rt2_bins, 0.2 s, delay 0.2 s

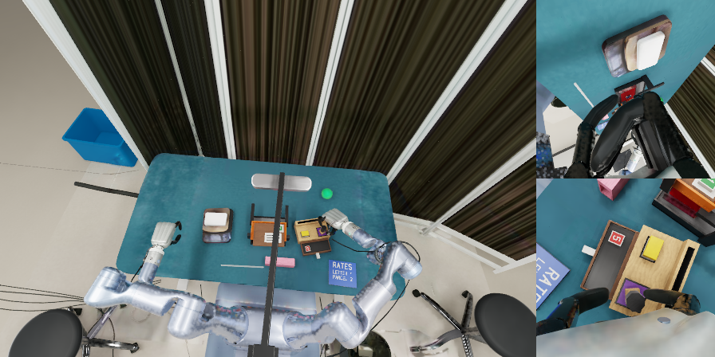R 436 -242 134, -22 35 -91, 80 60 4, 38, tips -11 92 121, -24 124 145, -25 78 85, -39 80 71, -56 81 63. L 342 413 181, 34 -61 -71, 90 1 43, 19, tips 29 95 117, 54 115 139, 40 78 77, 54 79 64, 69 81 54. Camera -84 1 1346, 54 3 -84, 8 -100 2

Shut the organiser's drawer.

0 106 129 119 105 107 148 219 129 129 125 128 124 127 128 128 128 128 128 128 128 128 128 128 128 128 128 128 128 196 128 128 128 128 128 128 128 128 128 128 128 128 128 128 128
